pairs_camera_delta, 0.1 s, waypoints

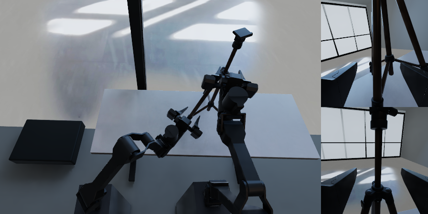R 261 -135 721, 23 -85 47, 97 20 -10, 69. L 157 30 933, 62 -69 37, 78 61 -17, 68. Camera 957, 3 -55 -84

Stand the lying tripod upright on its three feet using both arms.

R: position x=-4 y=+20 z=-10 rotation rx=-0.4 ry=+0.5 rz=+0.3 grip=-1 | L: position x=-13 y=+8 z=-20 rotation rx=-0.3 ry=-0.2 rz=+0.1 grip=+1
